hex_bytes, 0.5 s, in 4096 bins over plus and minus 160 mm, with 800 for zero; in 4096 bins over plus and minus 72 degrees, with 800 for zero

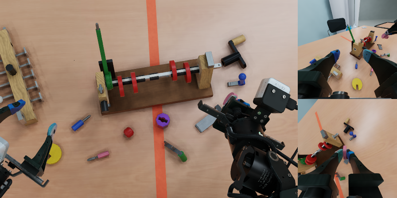R 153 817 247, -1 68 73, 87 37 -33, 7. L -188 765 205, 56 10 82, 82 7 -57, 59. Camera 918, 0 95 30, 100 0 0

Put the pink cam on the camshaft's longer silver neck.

7F42F08E389776451CFFF8008008008008008005A1
